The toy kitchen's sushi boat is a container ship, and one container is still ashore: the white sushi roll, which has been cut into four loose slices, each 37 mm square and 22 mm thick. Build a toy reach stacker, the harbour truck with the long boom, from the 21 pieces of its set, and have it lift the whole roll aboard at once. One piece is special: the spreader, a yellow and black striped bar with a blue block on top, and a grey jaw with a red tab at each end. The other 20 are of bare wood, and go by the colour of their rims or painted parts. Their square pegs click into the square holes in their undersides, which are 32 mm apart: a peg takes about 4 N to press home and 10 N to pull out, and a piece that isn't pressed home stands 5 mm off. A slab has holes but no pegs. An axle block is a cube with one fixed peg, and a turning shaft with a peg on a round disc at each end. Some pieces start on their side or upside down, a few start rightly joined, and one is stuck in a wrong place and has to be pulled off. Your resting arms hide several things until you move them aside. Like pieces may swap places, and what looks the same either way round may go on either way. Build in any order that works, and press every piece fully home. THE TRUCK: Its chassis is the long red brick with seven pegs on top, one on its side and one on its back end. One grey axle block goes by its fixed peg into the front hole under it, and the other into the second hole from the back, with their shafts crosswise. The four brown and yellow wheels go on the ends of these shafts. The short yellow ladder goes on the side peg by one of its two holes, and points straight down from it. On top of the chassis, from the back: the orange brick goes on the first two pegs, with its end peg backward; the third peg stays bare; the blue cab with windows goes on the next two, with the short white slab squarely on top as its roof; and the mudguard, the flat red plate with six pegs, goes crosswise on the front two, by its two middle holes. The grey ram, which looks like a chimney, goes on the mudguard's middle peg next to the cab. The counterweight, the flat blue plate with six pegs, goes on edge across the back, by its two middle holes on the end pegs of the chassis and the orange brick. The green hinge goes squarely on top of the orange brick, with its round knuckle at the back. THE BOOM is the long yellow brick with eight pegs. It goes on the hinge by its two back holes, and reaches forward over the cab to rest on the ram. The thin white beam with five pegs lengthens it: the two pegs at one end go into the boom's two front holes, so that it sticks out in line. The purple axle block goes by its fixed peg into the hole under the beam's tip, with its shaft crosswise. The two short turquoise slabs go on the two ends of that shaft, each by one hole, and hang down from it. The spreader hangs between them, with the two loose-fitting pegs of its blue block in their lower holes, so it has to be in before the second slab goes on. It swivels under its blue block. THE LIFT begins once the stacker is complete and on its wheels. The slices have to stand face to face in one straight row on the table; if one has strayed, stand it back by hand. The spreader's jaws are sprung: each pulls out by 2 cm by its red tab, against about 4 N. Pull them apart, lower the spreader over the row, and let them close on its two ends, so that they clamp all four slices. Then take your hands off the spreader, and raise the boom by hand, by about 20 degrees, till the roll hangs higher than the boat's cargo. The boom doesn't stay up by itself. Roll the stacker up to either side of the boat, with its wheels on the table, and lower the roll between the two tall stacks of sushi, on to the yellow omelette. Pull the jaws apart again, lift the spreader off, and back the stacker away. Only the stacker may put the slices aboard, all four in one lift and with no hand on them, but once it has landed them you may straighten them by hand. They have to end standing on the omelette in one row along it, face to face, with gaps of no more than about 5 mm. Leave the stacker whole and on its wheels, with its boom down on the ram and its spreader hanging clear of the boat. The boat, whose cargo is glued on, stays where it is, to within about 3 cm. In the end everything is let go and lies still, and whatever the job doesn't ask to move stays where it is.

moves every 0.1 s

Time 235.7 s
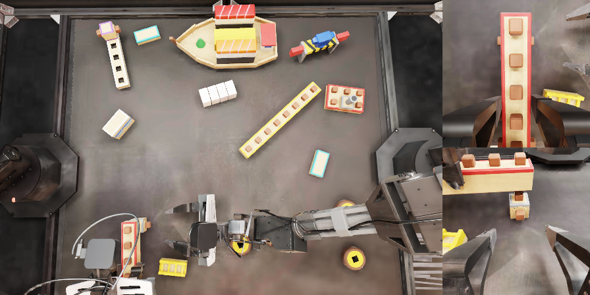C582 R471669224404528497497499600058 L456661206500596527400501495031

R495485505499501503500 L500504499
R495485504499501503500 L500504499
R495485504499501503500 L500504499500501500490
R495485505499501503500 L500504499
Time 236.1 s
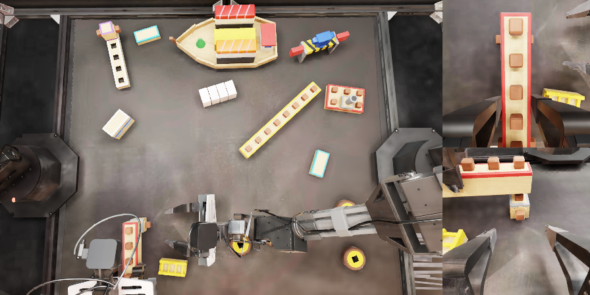C582 R471669224404528497497499600058 L456662206500596526400501495031

R495485504499501503500 L499504500
R495485504499501503500 L499502500
R495485505499501503500
R495485505499501503500
R495486504499501503500 L499501500
R495485504499501503500 L499501500
R495485504499501503500 L499501501
R495485505499501503500
R495485505499501503500
R495486504499501503500
R495486504499501503500
R495486505499501503500
R495486505499501503500
R495486505499501503500
R495486505499501503500
R495486506499502503500
R495486505499502503500
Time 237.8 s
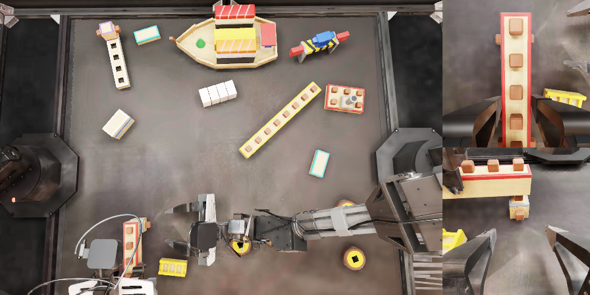C582 R471669224404528497497499600058 L456662206500596527400501495031

R495486504499501503500
R496486503
R496486503
R496486503
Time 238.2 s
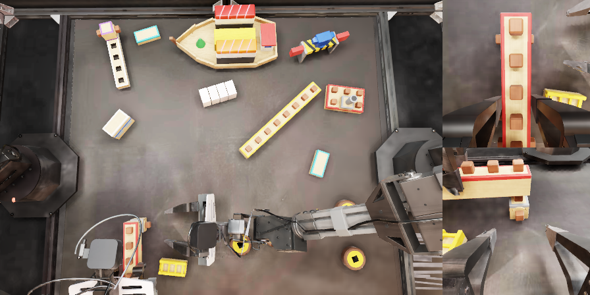C582 R471669224404528497497499600058 L456662206500596527400501496031

R496486503
R496486503
R496486503499501503500
R496486503
R496487503 L500501500
R496488503 L499502499
R496488503 L499502500
R497489504 L499503500
R498490502 L500503500
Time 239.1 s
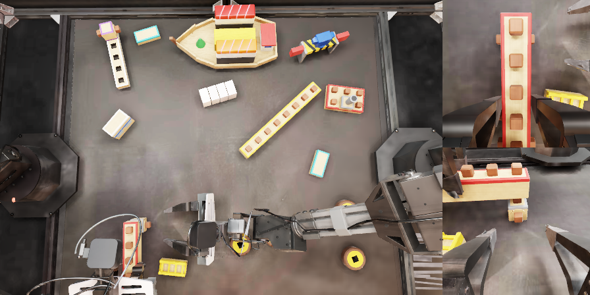C582 R471668224404528498497499600058 L456663206500596527400501496031

R498490502 L500503500
R498490502 L500502500
R498490501 L499502500
R498490501 L500502500
R498490501
R498490501
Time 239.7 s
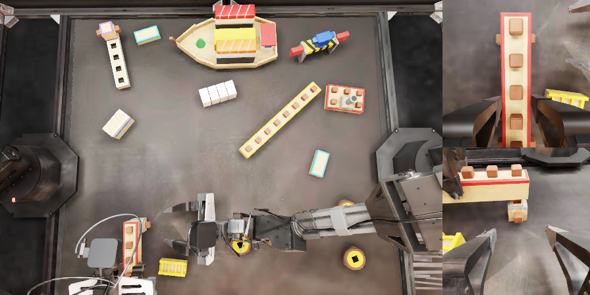C582 R471668224404527498497499600058 L455663206500596526400501496031

R498490501
R498491501
R498494502
R499497502
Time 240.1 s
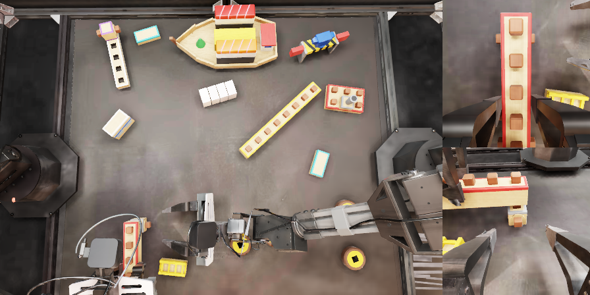C582 R470666225403526498498499600058 L455663206500596526400501496031

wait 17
L500501501
hold
L500502500
L500502500
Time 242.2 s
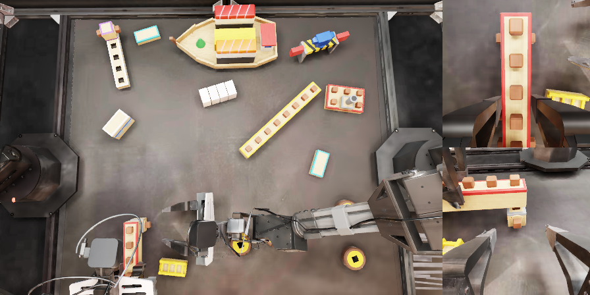C582 R470666225403526498498500600058 L455664206500596526400502496031

L500503500
L500503501
L500503501
L500502501
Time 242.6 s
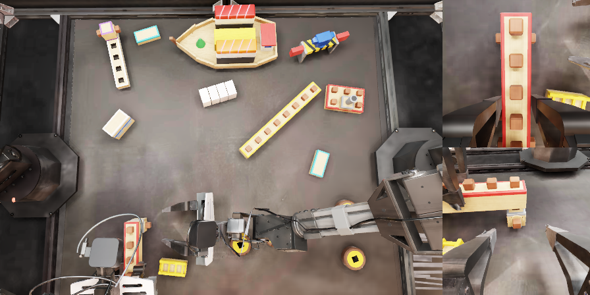C582 R470666225403526498498500600058 L455664206500596526400502496031

L500502501
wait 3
L500502500
L500504500
L500505500
L500505501
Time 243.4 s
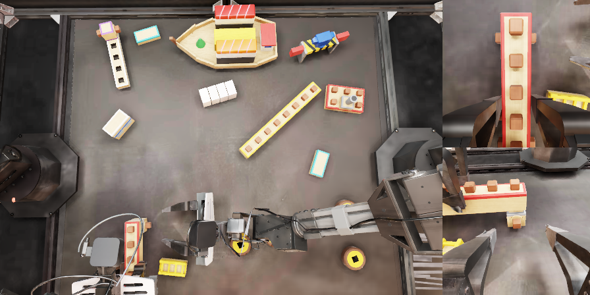C582 R470666225403526498498500600058 L456665206500596527400502496031

L500506500501500500490
L499507501
L500507501
L500509501
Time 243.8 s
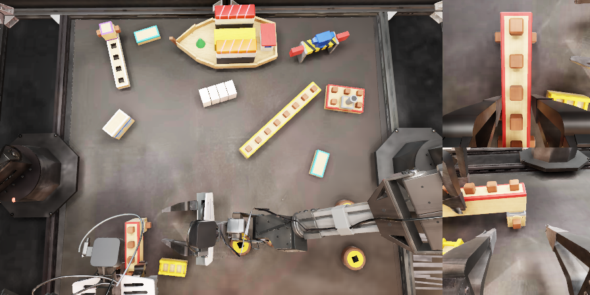C582 R470666225403526498498500600058 L456666205501596527400502496031

L500510501
L500511500
L500510500
L498509500
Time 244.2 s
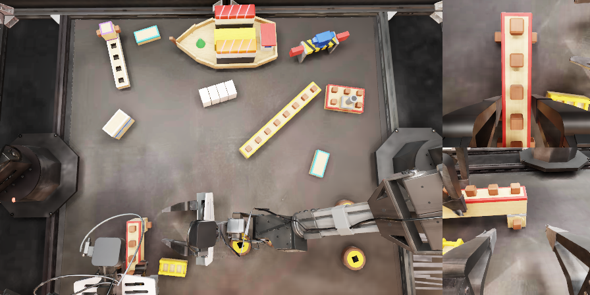C582 R470666225403526498498500600058 L456667206501596527400502496031

L498509500
L498509500
L499508499
L499508499
L499508499
L498509500
L498503500
L499497499
L498498500
L499499499
L499499500
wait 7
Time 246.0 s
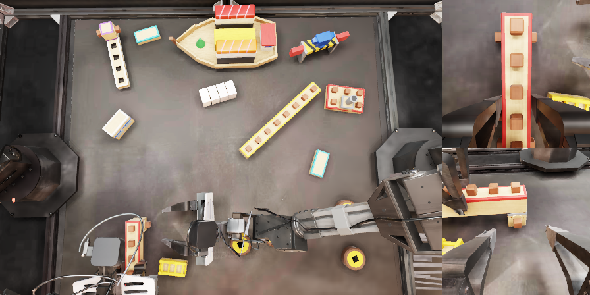C582 R470666225403526498498500600058 L455667206500596528400502495031

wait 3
R500492500
R500484499
R506477498501497496500
R513476495502493492500
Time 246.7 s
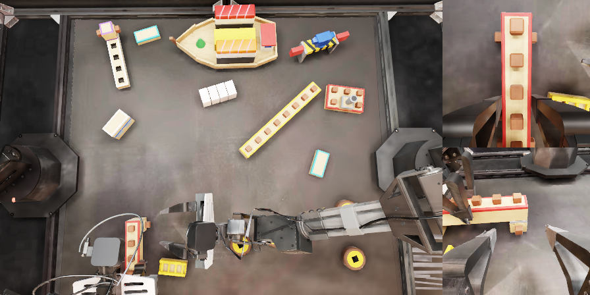C582 R471659224404528496496500600058 L455667206500596528400501496031

R521484493503490487500
R526494494504488484500
R526501495505488483500
R525503495506488484500
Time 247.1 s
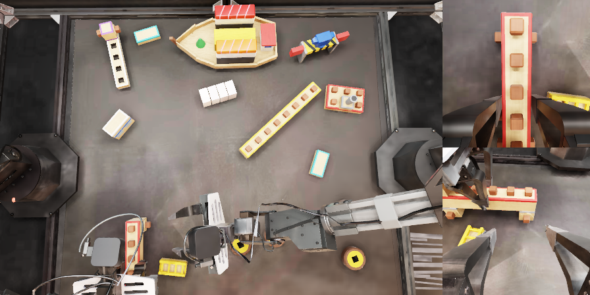C582 R478655222411543485482498598058 L455666206500596528400502496031

R521504495506489486500
R519504495505490488500
R517505496505491487500
R516506498505491485500
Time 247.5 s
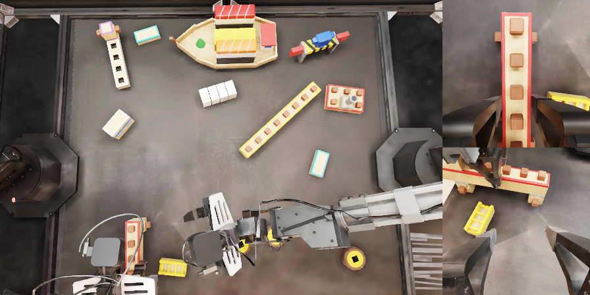C582 R484656220421558478470496595058 L455666206500596528400502496031

R514504498505492488500
R512501498505493492500
R512500496505492493500 L500491500
R512500495506491491500 L500483500
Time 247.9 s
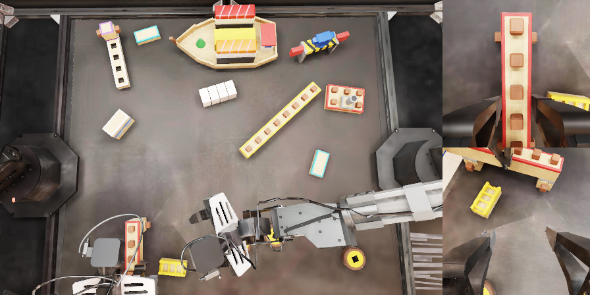C582 R489656219431568475461494592058 L455666206500596528400501496031

R515500495507490488500 L504471503499500497490
R517501495508488486500 L507461506497500494490
R512501497505492490500 L506471505498500495490
R510500497505493491500 L511472511497500492490
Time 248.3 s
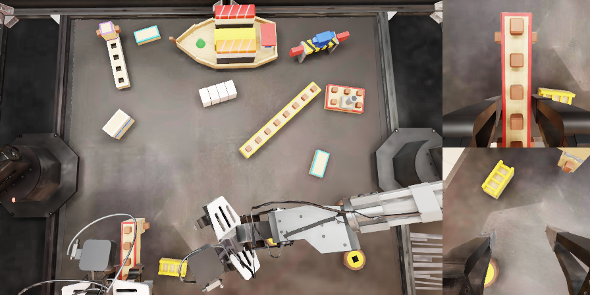C582 R494656218444578473450493586058 L457656207505596527400506497031

R511501497506492491500 L517470516495501488490
R511501496506492491500 L518469519495501487490
R514502495507490489500 L519471523494501485490
R516502494509489487500 L520471524494502483490
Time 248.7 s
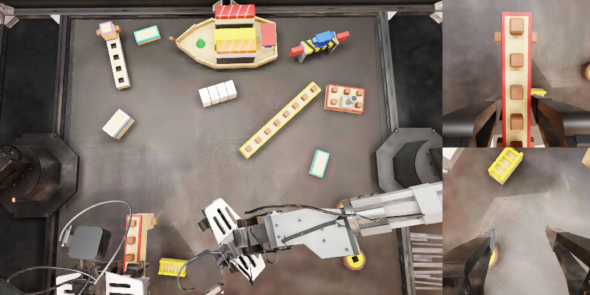C582 R498655218455586475442493581058 L463645212522595521403522499031

R513503493507491490500 L515479519495501487490
R515506491508490489500 L516479519495502487490
R518510490509489486500 L518477522494503485490
R515510491507491489500 L515481518496501488490
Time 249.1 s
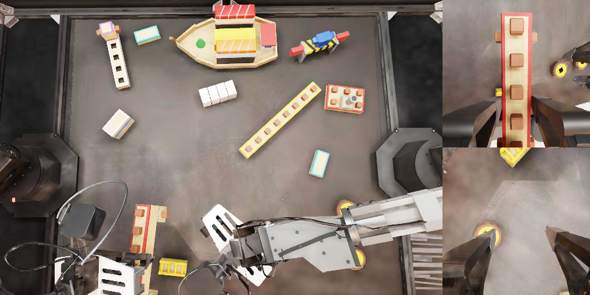C582 R503655217468593480434493575058 L468637217538591513408539500031

R516510490507491489500 L516480519495501487490
R518510490509489487500 L518477520495502485490
R515509490508491489500 L516481518495501488490
R516511490508491489500 L517480520495501488490
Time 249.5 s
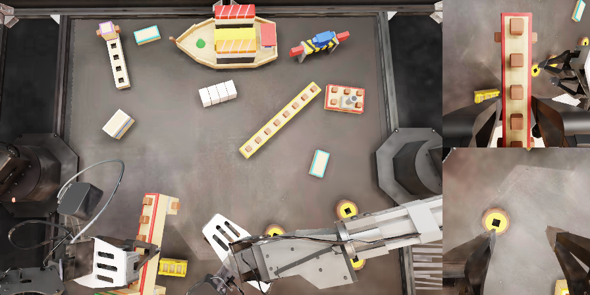C582 R507655216480597486427494568058 L473629223552585507415552500031

R516510491508491489500 L518480521495502488490
R516510491507492489500 L519479521495501488490
R512509492505494492500 L514486516497500492490
R513513492505493491500 L512494514497500494490
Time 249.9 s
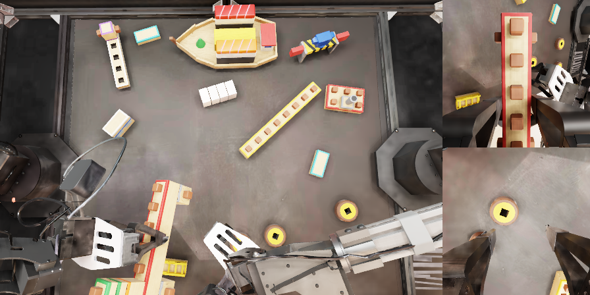C582 R511656215490599493422496563058 L478623228562578502422562499031

R514516493506493490500 L512498513498501495490
R515517491507493489500 L513500514498500495490
R511514492505494492500 L510501512498500496490
R508514493503496495500 L506504507
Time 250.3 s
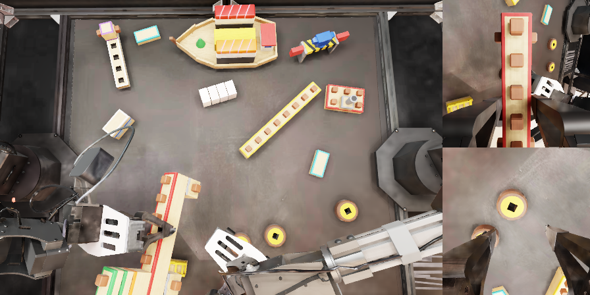C582 R515659214498600499419499559058 L481622232566575500425566498031

R505515495501497497500 L503508504
R504516495501497497500 L502509503
R505518496501498497500 L502510503
R506519496501498497500 L502510503
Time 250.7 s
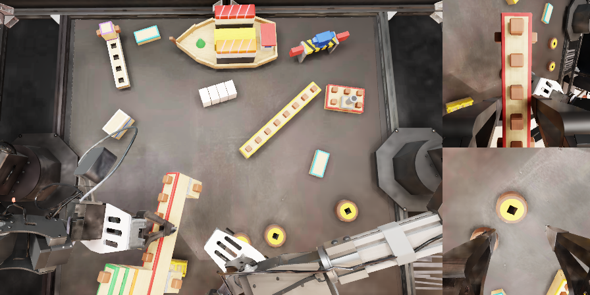C582 R514661214498600499419499559058 L481624232566575499425566499031

R506519496501498497500 L502510504
R507516496501498496500 L502508504
R507513496501498496500 L503506504
R507512496501498497500 L502505503
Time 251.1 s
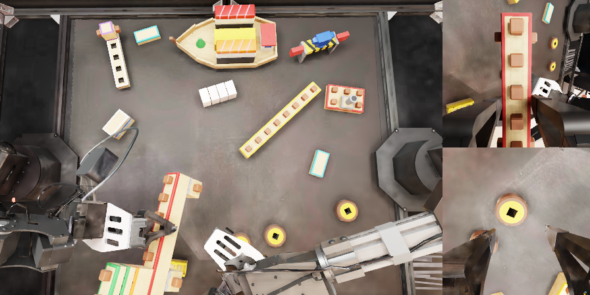C582 R514663214498600499419499559058 L481626232567575499425567499031

R507511496501498497500 L502505504
R507510496501498497500 L502504503
R507510496501498497500 L502504503
R507510496501498497500 L502504503
R507510496501498497500 L502504503
R508510496501498496500 L502504503
R507510496501498496500 L502504503
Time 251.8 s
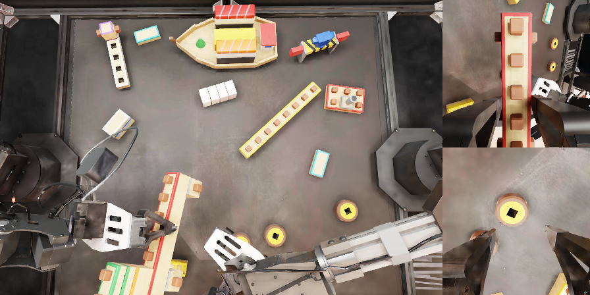C582 R514663214498600499419499558058 L481626232567575499425567499031

R506508496500498497500 L502504503
R505507496 L502504503
R504506497 L502503502
R504506497 L501502500
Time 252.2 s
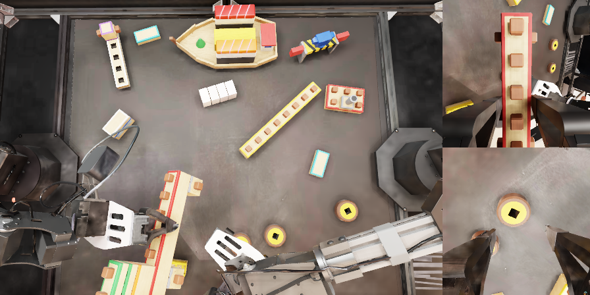C582 R515664214499600499419500558058 L481626233567575499425567498031

R504506497
R504506497
R504506497
R504505498
R503504498
